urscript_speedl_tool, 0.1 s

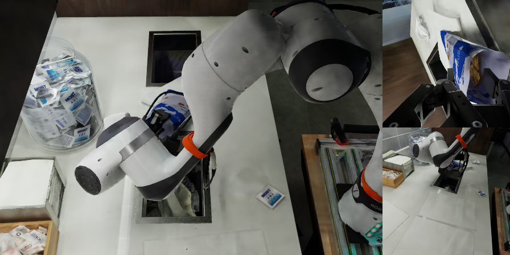R -77 832 706, 38 44 81, -41 87 -28, 44. Camera 901, 0 77 64, 100 0 0

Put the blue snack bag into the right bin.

speedl(in_tool([0.001, 0.001, 0.024, 0.00, 0.00, 0.00]), a=5)
rq_move(127)
